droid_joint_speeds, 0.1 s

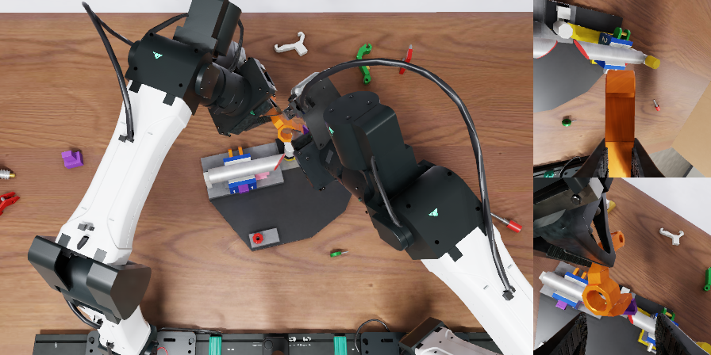R joints 37 76 86 -50 7 -4, 311 -38 334, 68 35 -65, 56 -82 14, 42. L joints -21 108 118 -76 30 -55, 363 15 284, 14 -59 -80, 39 -70 59, 14. Camera 41 24 908, 32 0 -95, 0 -100 0

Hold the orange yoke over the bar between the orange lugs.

[0.35, -0.36, -0.86, 0.96, 0.45, -0.34, 0.55, 0.00, 0.00, 0.00, 0.00, 0.00, 0.00, 1.00]
